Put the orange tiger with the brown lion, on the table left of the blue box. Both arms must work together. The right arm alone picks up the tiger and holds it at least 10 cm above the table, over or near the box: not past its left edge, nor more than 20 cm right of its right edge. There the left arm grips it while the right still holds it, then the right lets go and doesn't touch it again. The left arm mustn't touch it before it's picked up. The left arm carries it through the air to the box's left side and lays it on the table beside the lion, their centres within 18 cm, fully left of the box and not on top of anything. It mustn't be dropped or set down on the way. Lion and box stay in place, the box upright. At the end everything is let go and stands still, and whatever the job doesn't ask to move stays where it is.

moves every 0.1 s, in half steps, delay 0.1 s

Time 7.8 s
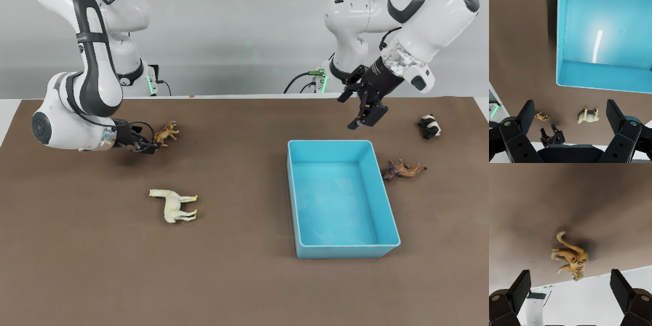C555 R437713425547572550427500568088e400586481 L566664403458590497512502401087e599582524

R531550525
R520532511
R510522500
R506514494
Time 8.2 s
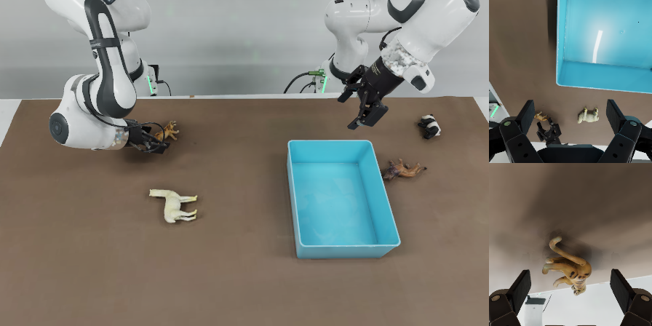C555 R440718429547572551427499569088e401586481 L566664403458590497512502401087e599582524

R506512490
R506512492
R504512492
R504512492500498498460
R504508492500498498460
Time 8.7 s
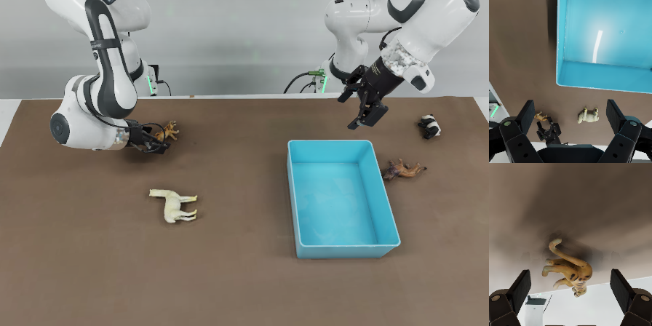C555 R440719429547572551428499569088e401587480 L566664403458590497512502401087e599582524

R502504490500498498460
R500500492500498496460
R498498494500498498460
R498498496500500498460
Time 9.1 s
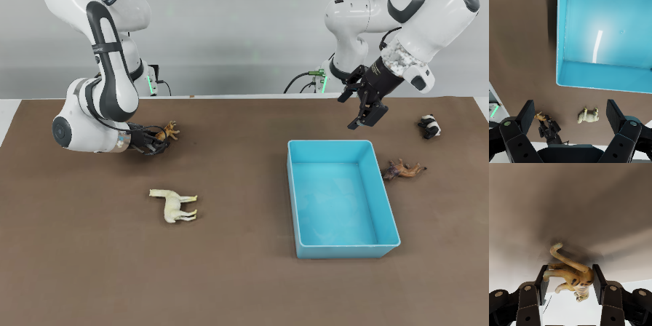C555 R441720428547572551427499568052e401587478 L566664403458590497512502401087e599582524

R498498498500500498460
R498496500500500498460
R504476500
R512454498
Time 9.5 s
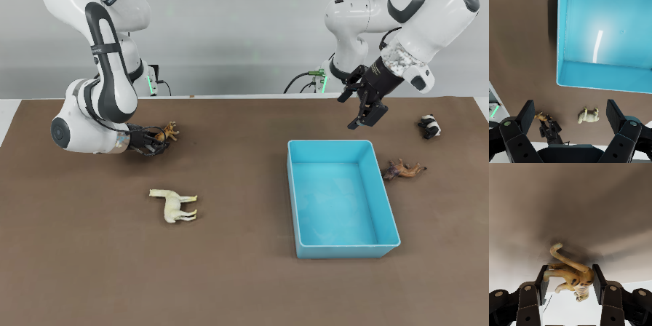C555 R441720427548572550427500568052e401587478 L565664403458590497512502401087e599582524

R542426489502504500490
R567404484502508500490
R593394477502516504490
R611394475502522504490
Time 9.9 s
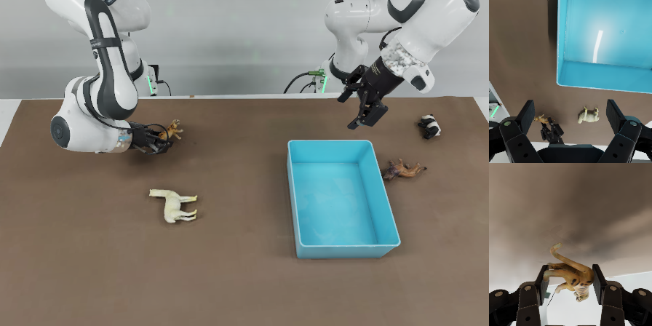C555 R449711423551571550429502570052e402587480 L565664403458590497512502401087e599582524

R609410481502524506490
R598426487502524506490
R586438489502522506490
R554460492502518506490
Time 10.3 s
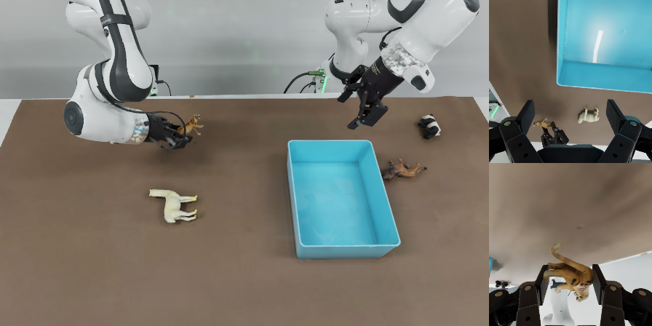C555 R465699418556570545436502577052e404585484 L565664403457590497512502401087e599582524

R556464490502520506490
R562464486502522506490
R577460482500524506490
R560466490500518506490
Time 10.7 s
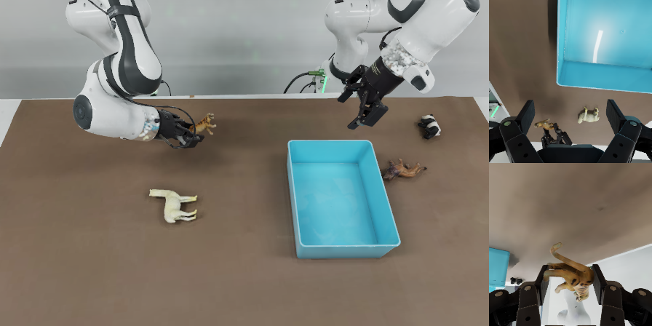C555 R474695415559570540443501582052e405585485 L566664403457590497512502401087e599582524

R564466490500520506490
R568464486500522506490
R579462482500526506490
R560468490500520506490
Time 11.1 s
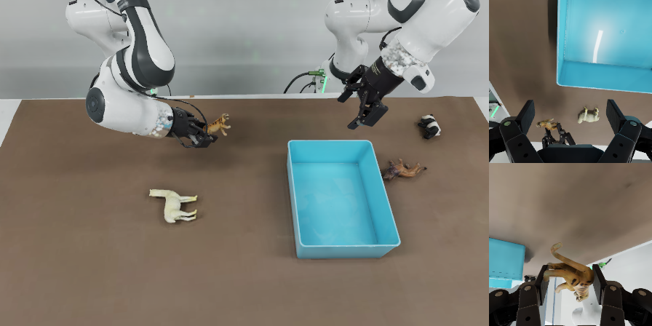C555 R484691412562570535450501586052e406585485 L566664403457590497512502401087e599582524

R564468490502520504490
R570468486502522504490
R581466481502526504490
R562474488502520504490
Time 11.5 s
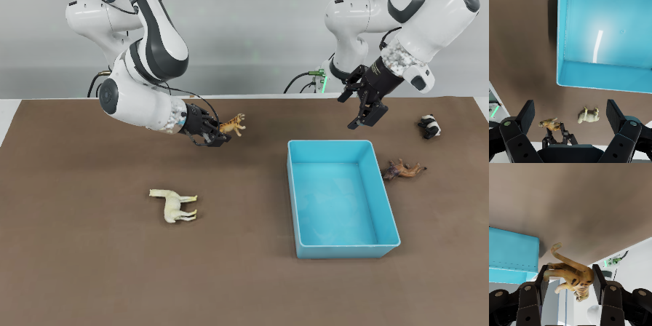C555 R494687409565570530457501590052e408585486 L566664403457590497512502401087e599582524

R568476486502520504490
R575478482502522504490
R587476477502524502490
R571482484502520502490
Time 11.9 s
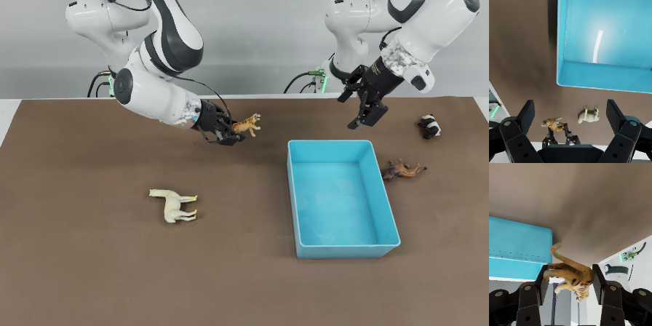C555 R504683406567571524465501594052e410585486 L566664403457590497512502401087e599582524

R574482486504520502490
R579482482504520502490
R589476479504522502490
R573480484502518502490
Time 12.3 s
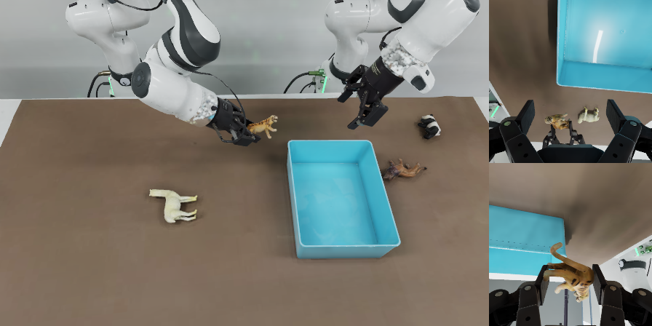C555 R515681404568571519473501596052e412587484 L566664403457590497512502401087e599582524

R576482486502518502490
R574484486502518502490
R576484486502518502490
R572484490502516502490
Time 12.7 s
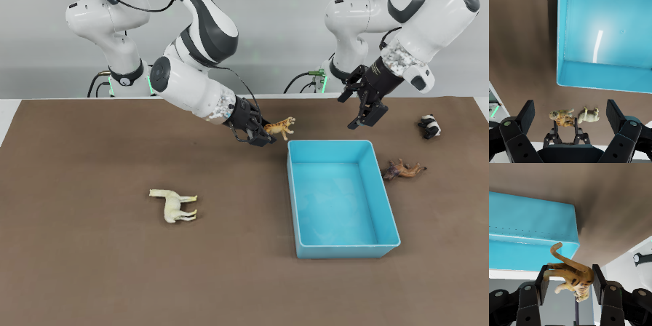C555 R525679402570570514480501598052e416588481 L566664403457590497512502401087e599582524

R562486492502514502490
R550490496502512502490
R540492495500510502490
R534492497500510504490
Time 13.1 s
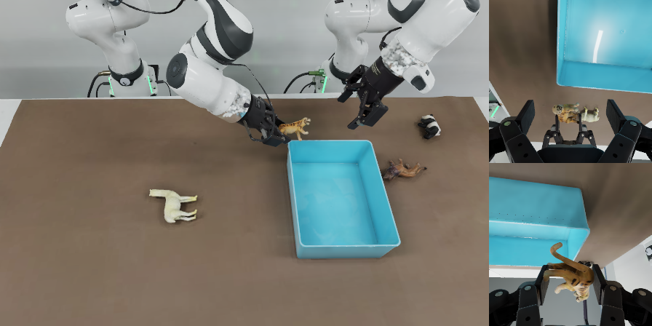C555 R533678401571570512484500599052e418589479 L566664403457590497512502401087e599582524

R530492499500508504490
R528492501500508504490
R526492501500508504490
R526494501498508504490
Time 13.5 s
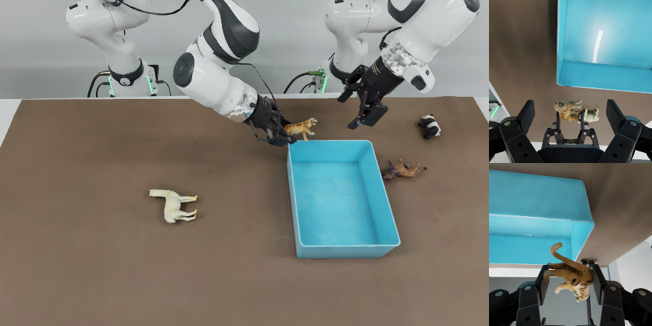C555 R536678400571569510486499599052e420590478 L566664403457590497512502401087e599582524

R522494503498506504490
R516496503498504504490
R510494502500504504490
R508494500500504506490
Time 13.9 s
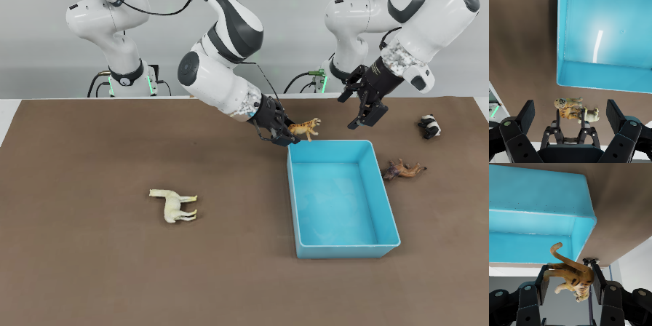C555 R538678400572569510487500599052e420591478 L566664403457590497512502401087e599582524

R506494500500504506490
R506494502500504506490
R504496502
hold
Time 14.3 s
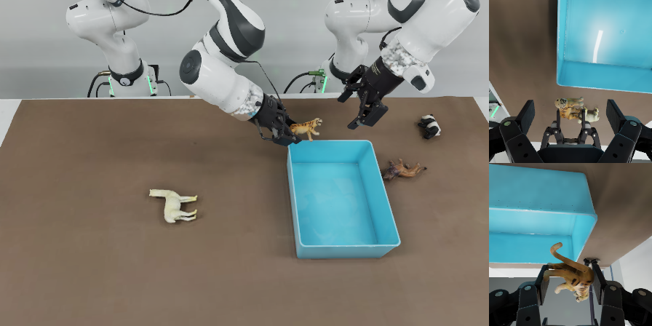C555 R539677400571570509488499599052e421591478 L566664403457590497512502401087e599582524

hold
R494500500
R494500498
R496498500
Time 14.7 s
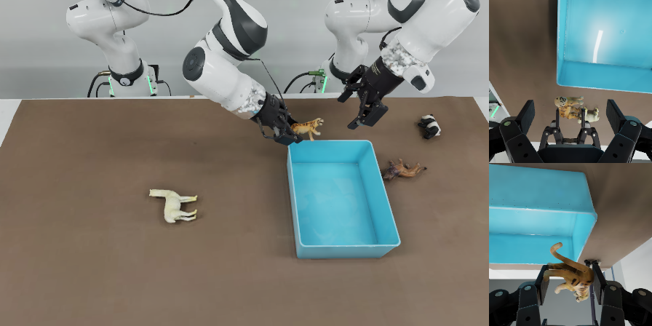C555 R540677400570571508489499599052e421591478 L566664403457590497512502401087e599582524

R496498502
R498498504
R498498504
R498498504
R498498504
R498498504
R498498502
R498498502
R498498502
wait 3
R498502502
R498502504
R498502504 L484512499
R498502504 L466522497
L446536496500496500500
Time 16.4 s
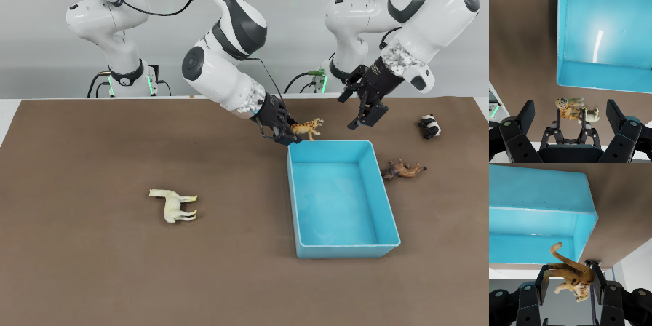C555 R539677400570571508489500599052e421591478 L565664404458591497511502401087e599582524

L432548492
L430552488500492502500
L444544486500492502500
L454540485500492504500
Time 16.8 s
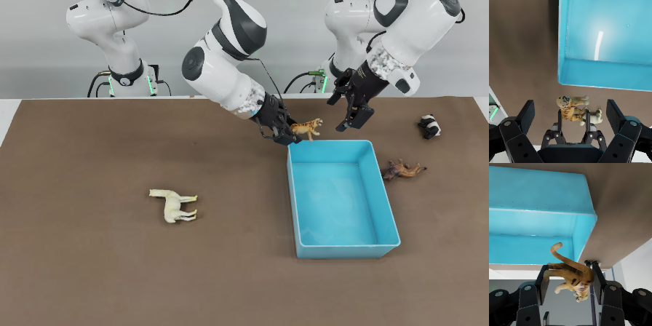C555 R539677400570571508489500599052e421591479 L558669404459591497511502401087e598582523

L460536485500492504500
L460534485500492504500
L460534487500494504500
L462532487500494504500
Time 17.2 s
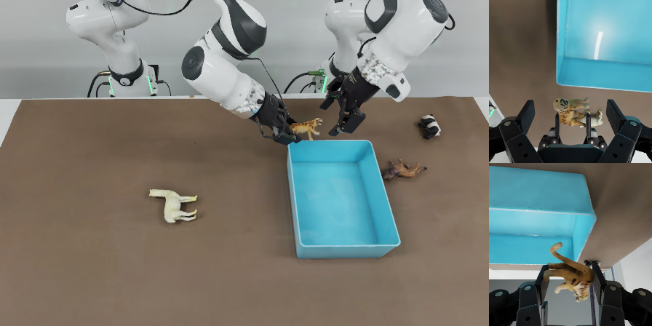C555 R539677401570571508489499599052e421591479 L555672404460591497511502401087e598582521

L468526487500494506500
L468526487500494506500
L468526487500494506500
L468528487500494504500
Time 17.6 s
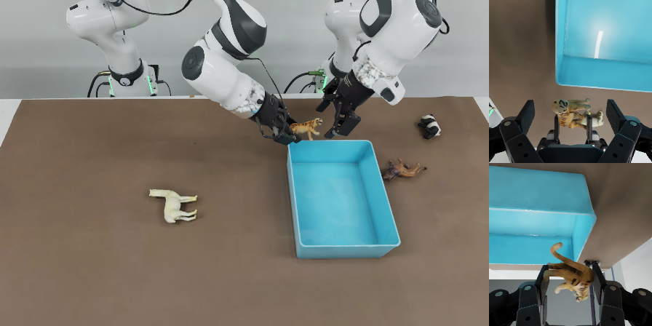C555 R539677401570571508489499599052e421591479 L553674403459591497511502401087e597582520

L470526487500494504500
L474522489500494504500
L476518489500494504500
L478516489500492504500
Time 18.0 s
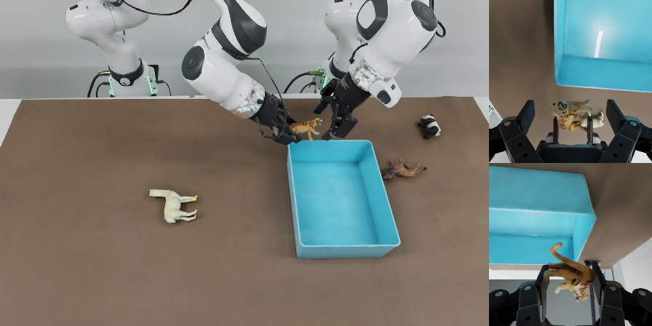C555 R539677401570571508489499599052e421591479 L552675403459591497511502401087e597582519

L478514489500492504500
L478514489500494504500
L482514491502496504500
L488510494502496502460
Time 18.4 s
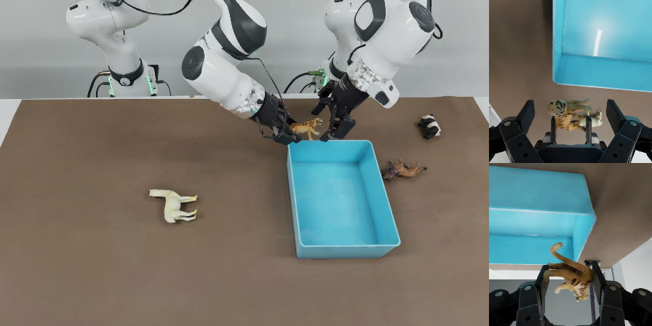C555 R539677401570571508489499599052e421591479 L550676402458591496513502401087e597582519

L496506496502498502460
L498500498500498500460
L500496498500500500460
L500494500498500500460
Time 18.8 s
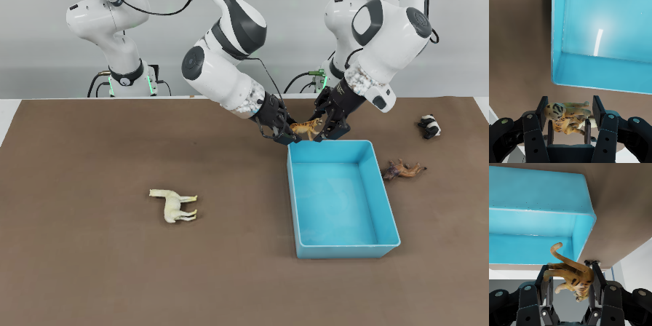C555 R539677400570571508489499599052e421591479 L549678402458591496514503401051e597582517

L502494498498500500460
L502494498498500500460
L502494498498500500460
L502494498
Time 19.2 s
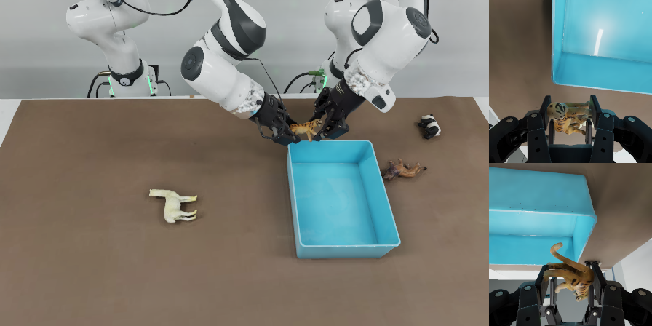C555 R539677400570571508489500599052e421590479 L549677402458591496514502401051e597582517

L502494498
L502494498
L502494498
L502494498
L502494498
L502496498
L502496498
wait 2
R502502502
R502502502
R502502502
R502504502
R502504502
R502504502500500500537
R502504502500500500537
R502504502500500500537
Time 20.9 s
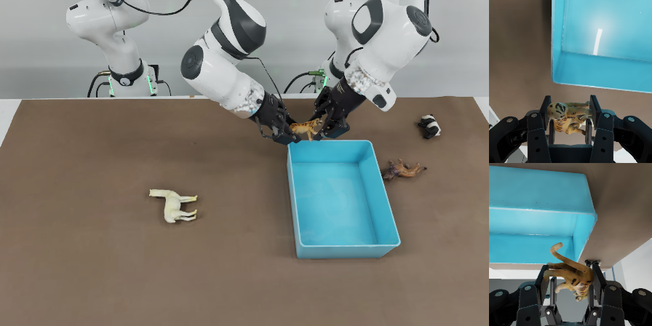C555 R539677401570571508489500599058e421590479 L549677402458590495515502401051e597582518

R500504500500500500530
R476486491500502500517 L520502511
R453466480498502500505 L542504515
R427450478 L568504514506502500490
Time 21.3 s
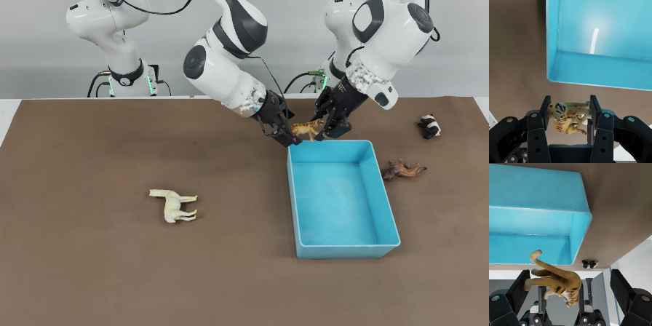C555 R539677402570571509488499599088e420590480 L551676400458590493515499401051e597582518

R407438477 L583506519506504500490
R392436483 L591506521506504500490
R414450489 L567510524506504498490
R414460493 L569512524508504496490
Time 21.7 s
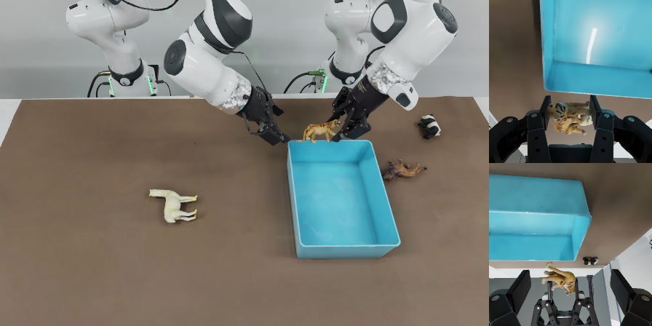C555 R528669399570571510489498599088e416587483 L563674399456589492516499401051e598582519

R414468493 L575514522508504496490
R406470491 L591514519508504494490
R422474492 L575514518508504494490
R424476492 L578514512508504494490
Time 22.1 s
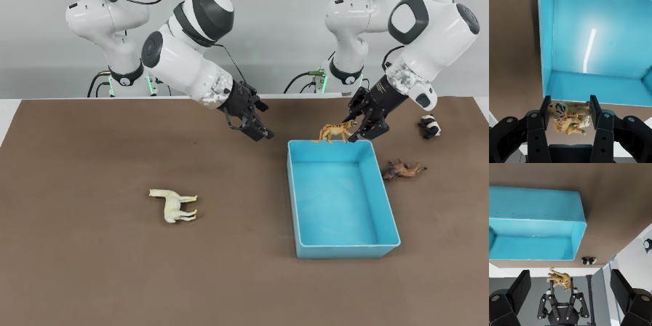C555 R519666398570571510489498599088e412585488 L574674398456589492516499401051e599582519

R426476492 L580514507508504494490
R422478492 L592514501508506494490
R434480492 L574514502508506496490
R438482494 L574518494510506496490
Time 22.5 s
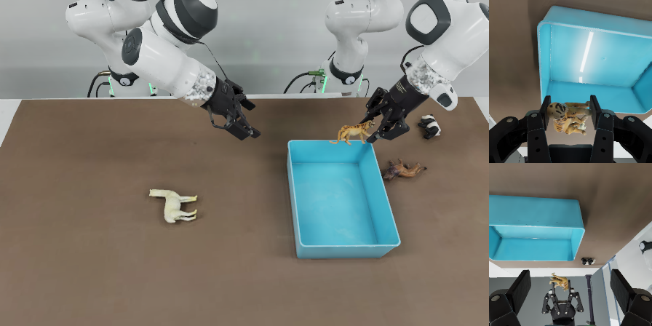C555 R511664397570571510489498599088e409584491 L585673398456589490517497401051e600582519

R442482494 L576526486512506496490
R440484494 L589530481512506496490
R448486494 L571530484512506496490
R452486494 L575534480512506496490
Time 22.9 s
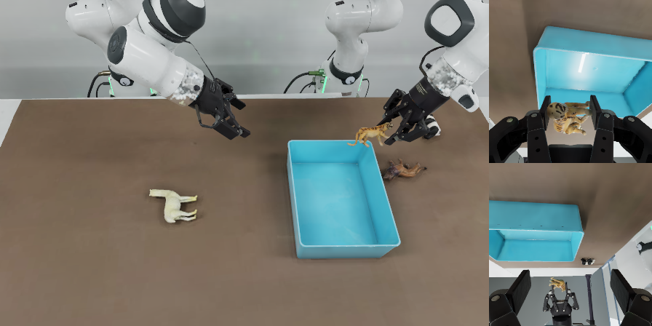C555 R505663397570571510489498599088e408583493 L596674395456589490517497401051e602582515

R458488497 L577536478512506496490
R458488497 L587536475512506496490
R462488497 L569534482512506496490
R468488497 L571538478514506496490
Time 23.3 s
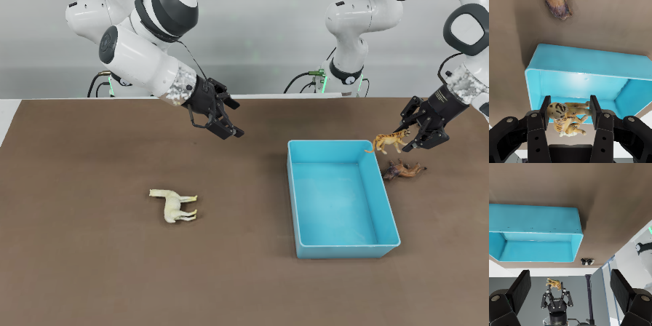C555 R502663396570571510489498599088e407583494 L607676391456589489517497402051e604583509

R472490497 L573544476514508496490
R476490497 L583548471512508496490
R476490497 L567544478512506496490
R480492497 L569550476512506496490
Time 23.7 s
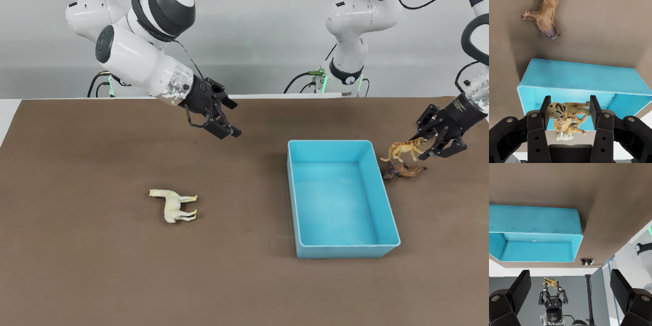C555 R501662396570571509489499599088e406583495 L617679386456589489517497402051e607584502

R484494499 L569554476514506498490
R492498500 L575560472512506498490
L561554480512506498490
L559562478512506498490
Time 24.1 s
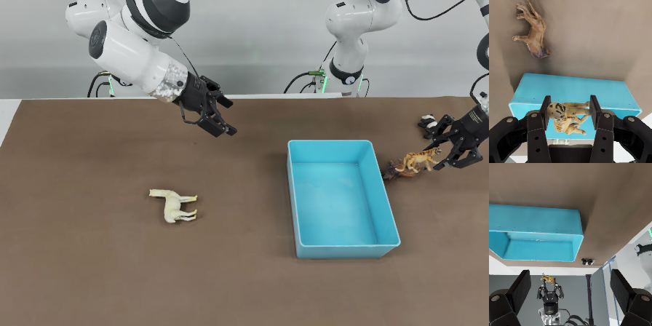C555 R499661396570571508489500599088e405583496 L626683381457590489517497402051e610586494

R502504498 L557570476512506500490
R502504498 L561578470512506500490
R502502498 L549566478512506500490
L543576477510506500490
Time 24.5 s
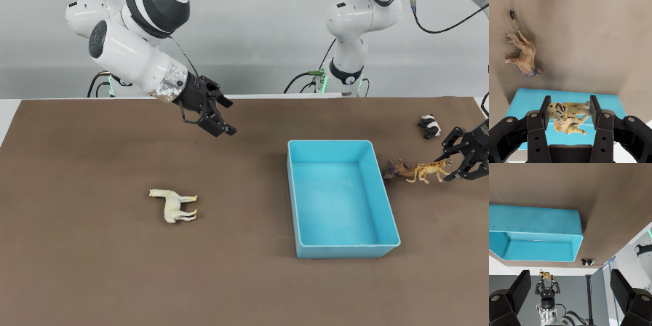C555 R499661396570571508489500599088e405582496 L635690377458590491517498401051e613589486

L539584477510506502490
R504502498 L539594477510504502490
R504502498 L537606475508502502490
R504502498 L533616475506502502490
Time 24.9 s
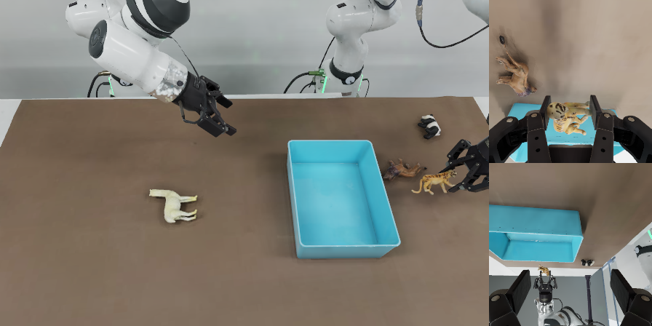C555 R498661396570571508489500599088e405582496 L640700375458590493515500401051e617594478

R504502498 L521598481506502504490
R504502498 L510590486506502504490
R504502498 L506584488
R504502498 L502574492
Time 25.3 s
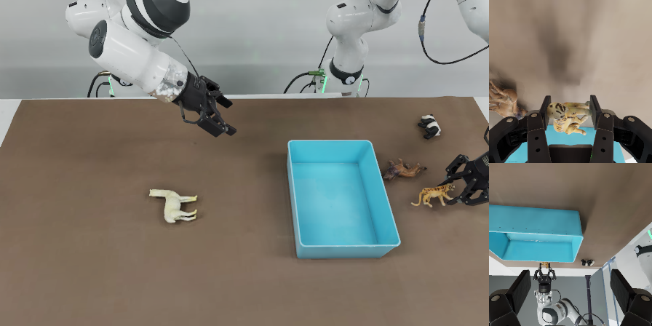C555 R498661396570571508489500599088e405582496 L643711373458590494515501401051e619598471

R504502498 L500566494
R502500498 L496550496
R502500496 L496536496
R502498496 L494528498
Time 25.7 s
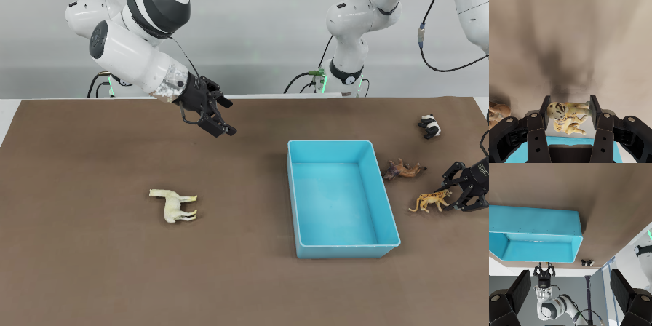C555 R499662396570571508488500599088e405583496 L644717372458591495515501401051e620600469

R502498496 L494524498
R502498496 L494524498502502504537
R502498496 L494524500502502504537
L494522500502502502537
